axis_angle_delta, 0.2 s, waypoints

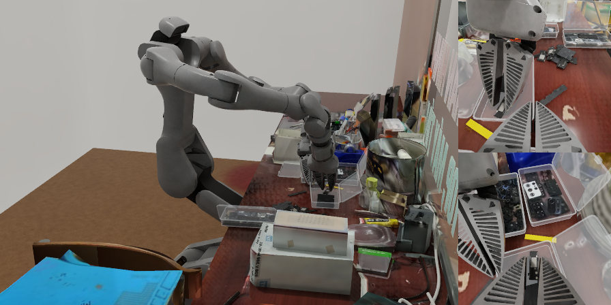R 303 30 24, 5 48 -87, 99 -10 0, 22. L 241 34 29, 17 -68 -71, -97 -24 0, 4. Base. Camera 593 -1736 796, -33 88 -34, 94 35 0

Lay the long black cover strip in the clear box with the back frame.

right position: -0.5 0.0 2.2; rotation: -0.22 0.32 -0.92 1.3; gripper: 2.1
left position: -0.1 0.1 -0.1; rotation: 0.62 0.78 0.12 0.2; gripper: 1.4
base: 0.0 0.0 0.0
